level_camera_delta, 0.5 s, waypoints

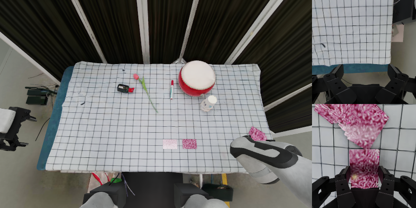R 495 823 63, 6 99 16, 4 16 -99, 52. L -483 555 101, 1 100 -1, -4 -1 -100, 85. Camera 877, 1 93 37, 100 -2 0

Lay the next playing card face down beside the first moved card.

R311498509493499503490
